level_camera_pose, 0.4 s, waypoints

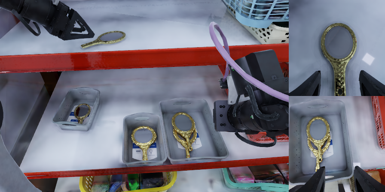R 197 367 326, 2 76 65, 100 0 -4, 34. L -155 192 469, 63 63 45, 59 -1 -81, 45. Camera 567, -1 66 75, 100 2 0
R549592331502576565600500496034 L461548367563563545559499419045

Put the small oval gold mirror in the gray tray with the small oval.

L462552368560567544560499420044
